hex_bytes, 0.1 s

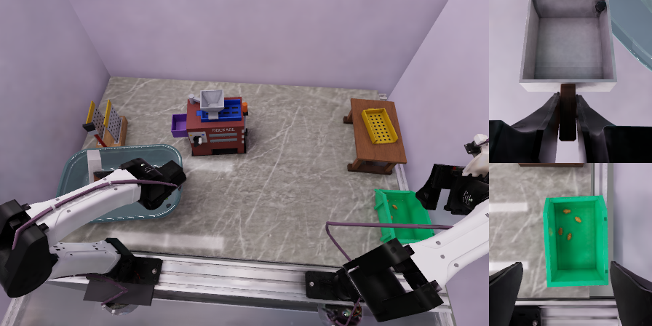R 464 604 261, 5 71 70, 100 1 -8, 85. L -374 661 332, -75 40 52, -9 73 -68, 14. Camera 849, 1 87 50, 100 -1 0

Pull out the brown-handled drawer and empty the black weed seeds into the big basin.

8008008008008008000027FD8027FC8217DC929FFF
